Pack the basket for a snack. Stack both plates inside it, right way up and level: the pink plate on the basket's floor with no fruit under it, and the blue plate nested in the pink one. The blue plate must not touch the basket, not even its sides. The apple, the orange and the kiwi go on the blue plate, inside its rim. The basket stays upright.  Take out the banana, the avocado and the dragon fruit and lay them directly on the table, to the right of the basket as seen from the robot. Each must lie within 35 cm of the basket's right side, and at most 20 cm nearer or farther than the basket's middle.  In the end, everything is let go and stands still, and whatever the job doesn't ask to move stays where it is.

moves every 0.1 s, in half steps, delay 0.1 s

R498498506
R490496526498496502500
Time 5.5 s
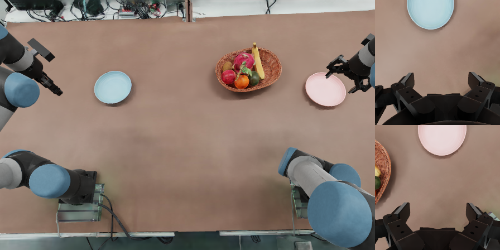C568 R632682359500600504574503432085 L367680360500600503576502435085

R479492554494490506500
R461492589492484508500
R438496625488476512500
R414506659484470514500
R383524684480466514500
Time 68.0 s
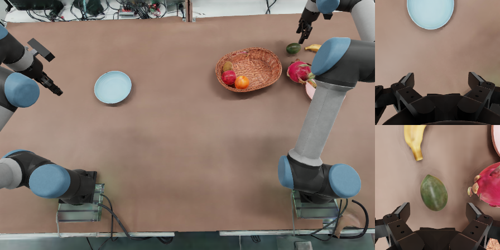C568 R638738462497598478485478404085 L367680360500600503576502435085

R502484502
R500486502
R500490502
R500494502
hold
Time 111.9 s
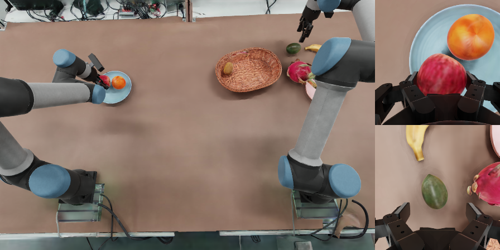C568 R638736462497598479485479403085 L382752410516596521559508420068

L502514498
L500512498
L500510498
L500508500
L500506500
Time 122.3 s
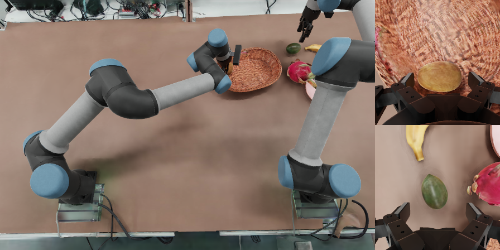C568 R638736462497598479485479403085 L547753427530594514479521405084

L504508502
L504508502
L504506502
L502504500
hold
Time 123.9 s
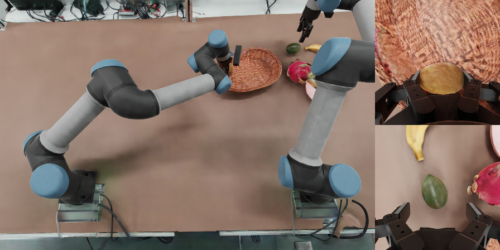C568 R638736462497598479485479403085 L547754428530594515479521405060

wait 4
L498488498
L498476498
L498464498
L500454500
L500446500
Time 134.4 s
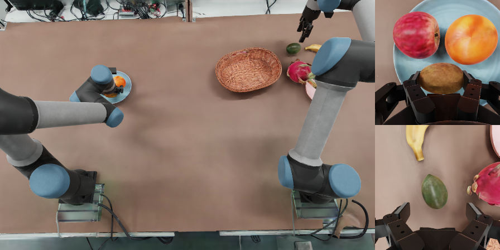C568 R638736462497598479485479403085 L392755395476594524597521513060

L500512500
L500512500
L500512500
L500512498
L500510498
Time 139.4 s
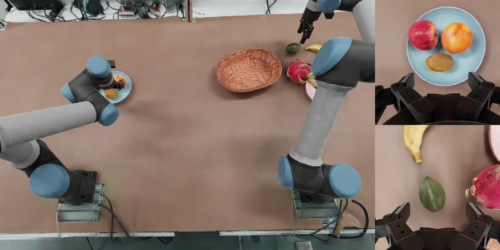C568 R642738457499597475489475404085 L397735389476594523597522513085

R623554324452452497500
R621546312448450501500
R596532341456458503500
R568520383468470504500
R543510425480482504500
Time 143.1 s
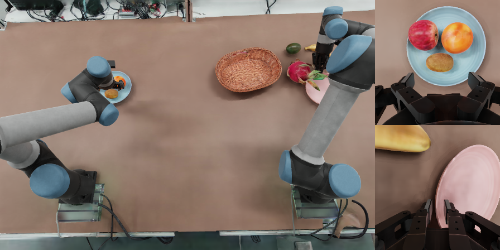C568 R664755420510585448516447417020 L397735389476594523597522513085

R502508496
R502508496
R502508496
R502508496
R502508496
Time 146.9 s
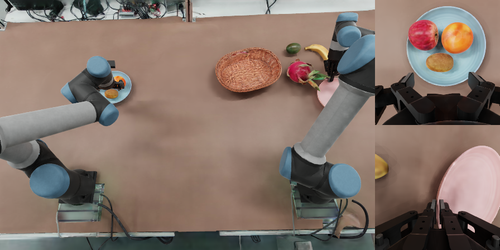C568 R676752407510585448517447417005 L397735389476594523597522513085

R526458478
R526456480
R524454480
R520464484
R514462488
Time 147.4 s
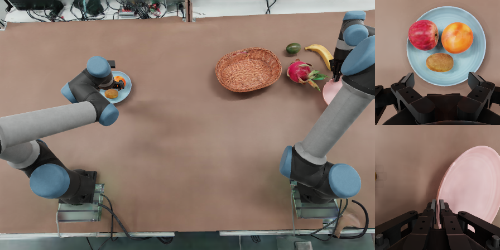C568 R679747404510585449517448417005 L397735389476594523597522513085

R510460492
R508454494
R506450498
R506446500
R506444500
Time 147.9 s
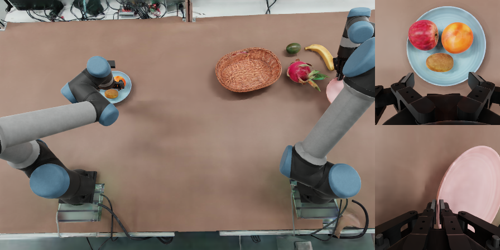C568 R679742403510585448517447417005 L397735389476594523597522513085

R506444500
R506444500
R508444502
R508444502
R508444502
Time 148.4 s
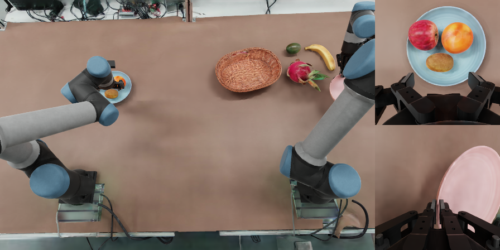C568 R679734403510585448517447417005 L397735389476594523597522513085

R506444500
R506450500
R506462500
R506474500
R506484500
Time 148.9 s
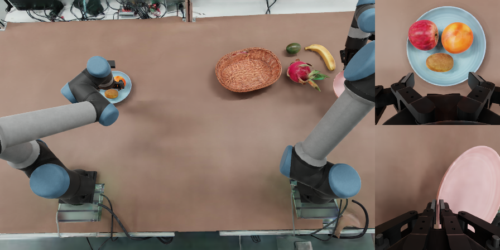C568 R679727403510585448517447417005 L397735389476594523597522513085

R506488502
R506492502
R504494502
R504498500
hold
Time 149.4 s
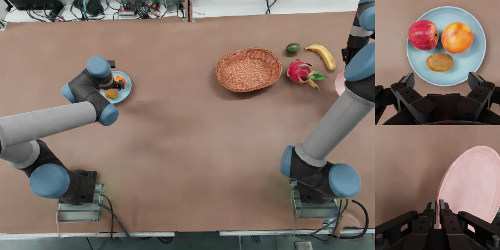C568 R680726403510585448517447417005 L397735389476594523597522513085

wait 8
R478484516500490500496
R423438555502460502496
R340374600504422502496
R351380594506428502496
R282328609506400504496
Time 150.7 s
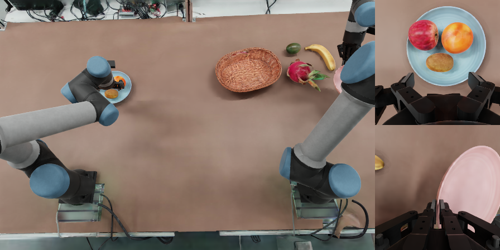C568 R670718410519586452532448421005 L397735389476594523597522513085

R327364579504424502496
R275328577504404502496
R323366553504428502496
R297350543502418500496
R322368529502428500496
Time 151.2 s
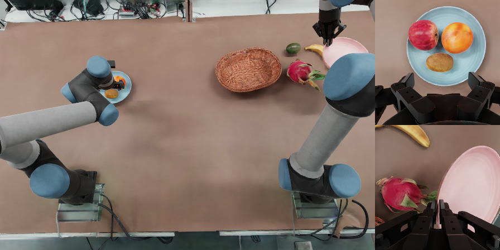C568 R641696422536587466564451441005 L397735389476594523597522513085

R364398518502446500496
R410432509502464500496
R450460503502480500496
R474478502500490500496
R488486500
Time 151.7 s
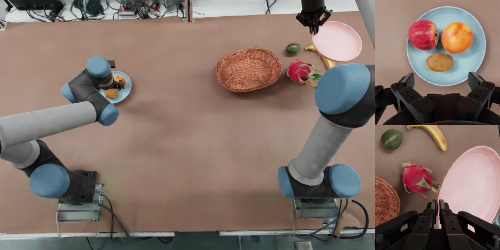C568 R625685424542587476576451457005 L397735389476594523597522513085

R494490500
R496492500
R498496500
hold
hold
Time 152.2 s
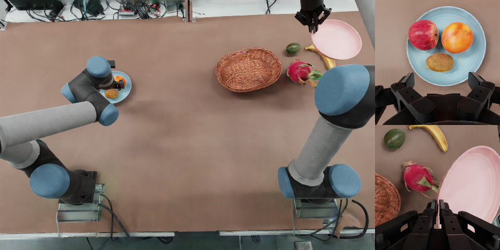C568 R624683424543587476576451458005 L397735389476594523597522513085

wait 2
R492512506500498500496
R464540515500486500496
R420580529500470500496
R369630536500452498496
R319674535500434498496
R346650526498444498496
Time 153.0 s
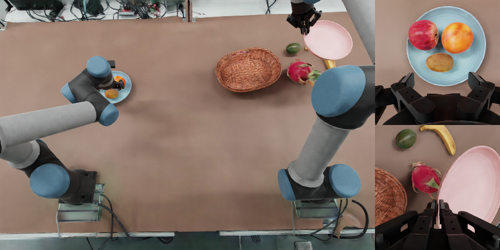C568 R616691427545587481580451466005 L397735389476594523597522513085

R318674513498436496496
R296690493498428494496
R334656487498442496496
R316672469498436494496
R315674449498434494496
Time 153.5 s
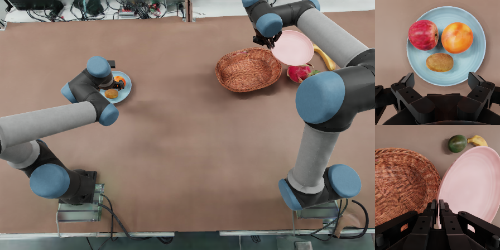C568 R586717429551586499586449497005 L397735389476594523597522513085

R355640454498448494496
R357638442498446494496
R375622440498452494496
R399602446498460496496
R429574459498472496496
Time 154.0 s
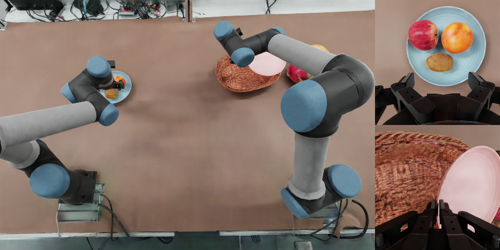C568 R566735423551585512583447519005 L397735389476594523597522513085

R456550471498482498496
R478532484498490498496
R490520490
R496516494
R500512496
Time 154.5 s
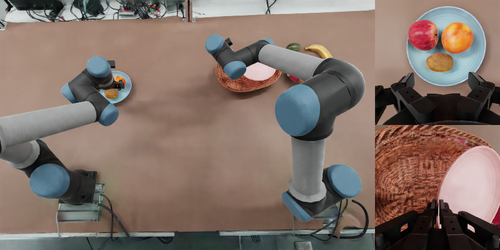C568 R559742419551584517580446527005 L397735389476594523597522513085

R500510496
R502508498
R502504498
hold
hold
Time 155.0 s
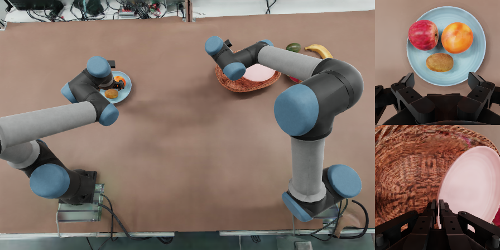C568 R559743418551584517580446528005 L397735389476594523597522513085

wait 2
R500504502
R500510500
R502516500500498500496
R502520500
R502522500
R502522500500496500496
R502518500
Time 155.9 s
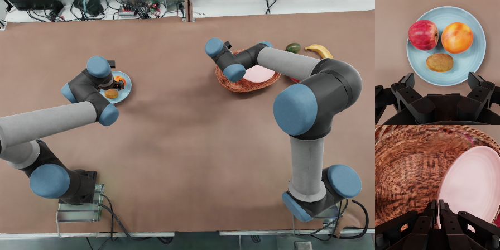C568 R559746418551584517579446528005 L397735389476594523597522513085

R502516500
R502514500
R502514500
R502514500
R502512500
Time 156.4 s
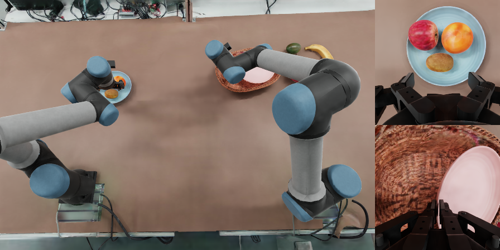C568 R559748418551584518579446529005 L397735389476594523597522513085

R502512500
R502510502
R502510502
R502510502
R502510502
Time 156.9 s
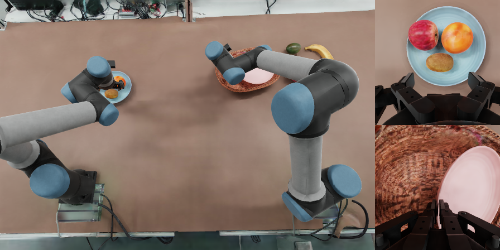C568 R559749418551584518579446529005 L397735389476594523597522513085

R502510500
R502510500
R502510500
R502510500
R502510502
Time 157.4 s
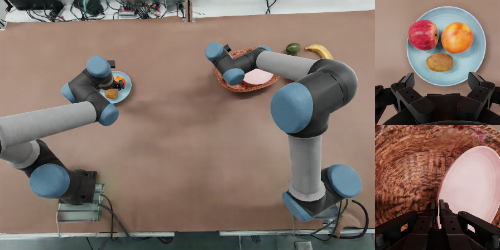C568 R559751418551584518579446529005 L397735389476594523597522513085

R502508502
R502506502
R502504502
hold
hold
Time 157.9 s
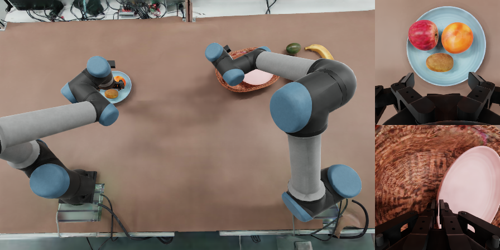C568 R559752418551584518579446529005 L397735389476594523597522513085

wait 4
R498498500500500500515
R498496498500500500515
R492486496500500500515
R486476496500500500515
R482468494500500500508
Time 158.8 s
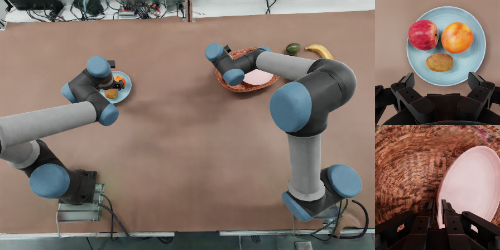C568 R559752418551584518579446529019 L397735389476594523597522513085

R482458496
R484452496
R486446498
R488444498
R490442498
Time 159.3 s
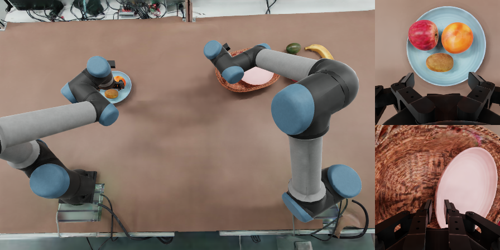C568 R557746418551584517579446530020 L397735389476594523597522513085

R490446498
R492458498
R492470500
R494480500
R494486500
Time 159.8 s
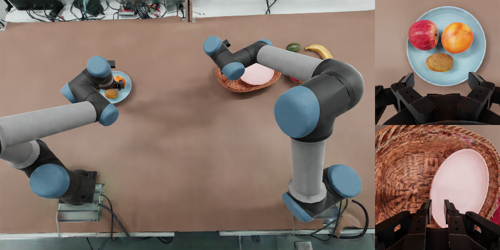C568 R557741417551584517579446530020 L397735389476594523597522513085

R494488500
R494488500
R494490500
R496492500
R498496498
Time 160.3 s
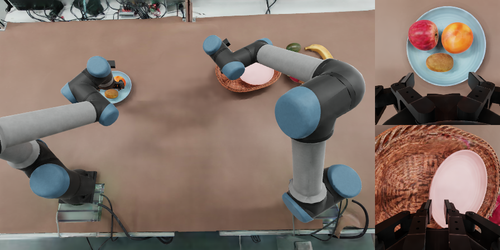C568 R556740417551584518579446529020 L397735389476594523597522513085

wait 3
R500504500
R502504500
R502504500
R502504500
R500504500
hold
R524486500498504502500
R584442499498518510500
R660386488496536520500
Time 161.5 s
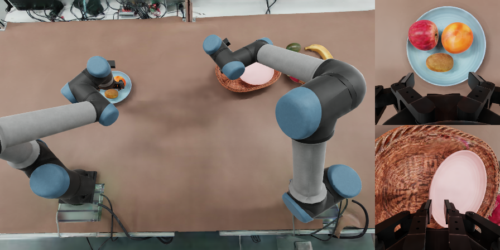C568 R558739417550585517580447529020 L397735389476594523597522513085

R733334468496554532500
R701354467498548528500
R719344441500554532500
R657386450500540522500
R655388434502540524500
